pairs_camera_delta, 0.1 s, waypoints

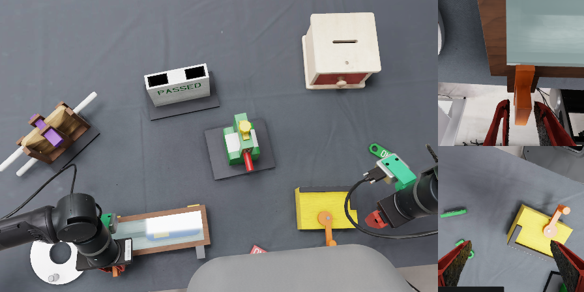R 333 123 725, 1 30 96, -90 42 -12, 98. L -221 263 813, 7 61 79, 99 -14 3, 21. Camera 921, 0 -22 -98

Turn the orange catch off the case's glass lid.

R: position x=+1 y=+2 z=+1 | L: position x=-1 y=+0 z=+0 rotation rx=+0.1 ry=-0.1 rz=-0.4 grip=-11
